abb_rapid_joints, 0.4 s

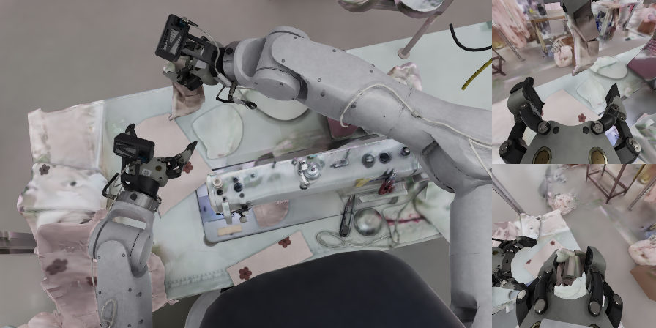R joints 2 -69 -2 -71 -6 -10 25, 586 89 274, 42 77 -49, 88 -48 0, 47. L joints 93 -83 -86 -114 79 -20 -24, 478 138 188, 87 -44 -21, -45 -89 0, 121. Camera 211 25 1006, 20 -4 -98, -22 -98 0
T_ROB_R: MoveAbsJ [2.2,-68.9,-1.6,-71.4,-6.1,-10.2,25.0], vmax, fine, tool0;
T_ROB_R: g_MoveTo 47.1;
T_ROB_L: MoveAbsJ [92.8,-83.3,-85.7,-114.2,79.1,-20.3,-23.9], vmax, fine, tool0;
T_ROB_L: g_MoveTo 120.6;

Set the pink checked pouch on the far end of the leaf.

T_ROB_R: MoveAbsJ [1.8,-70.6,-0.9,-68.9,-6.2,-11.7,24.2], vmax, fine, tool0;
T_ROB_R: g_MoveTo 1.1;
T_ROB_L: MoveAbsJ [92.5,-83.2,-85.1,-113.1,79.3,-20.6,-22.7], vmax, fine, tool0;
